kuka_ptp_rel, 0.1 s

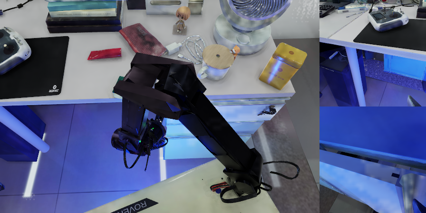R joints 46 134 54 -27 62 20, 283 -216 -82, 53 -71 -47, 29 -37 88, 87. L joints -3 0 0 -10 -7 3, 235 301 108, 98 5 -21, 4 -100 -6, 87. Camera -38 -58 597, 48 -19 -86, -37 -93 0

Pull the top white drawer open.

R: PTP_REL {A1 -0.52, A2 0.84, A3 0.15, A4 1.69, A5 0.06, A6 -1.10}
